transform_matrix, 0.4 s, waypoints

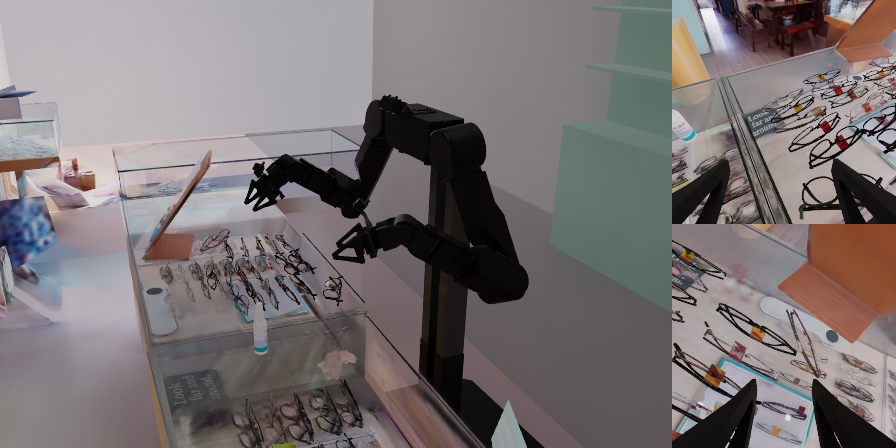R 543 -287 332, 77 10 -63, 32 -91 25, 43. L 471 249 371, 81 -45 -36, -50 -87 -3, 80. Base. Camera 1080 1691 1010, -36 -87 -34, -92 38 0
right matrix: 0.546 0.321 0.774 0.543 0.395 -0.913 0.100 -0.287 0.739 0.251 -0.625 0.332; gripper: 0.043
left matrix: 0.300 -0.498 0.814 0.471 -0.207 -0.867 -0.454 0.249 0.931 -0.032 -0.363 0.371; gripper: 0.080
base: 0.000 0.000 0.000

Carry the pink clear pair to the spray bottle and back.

right matrix: 0.557 0.404 0.726 0.587 0.562 -0.826 0.029 -0.283 0.612 0.392 -0.687 0.316; gripper: 0.044
left matrix: 0.175 -0.648 0.742 0.462 -0.247 -0.758 -0.604 0.229 0.953 -0.078 -0.293 0.377
base: 0.000 0.000 -0.001
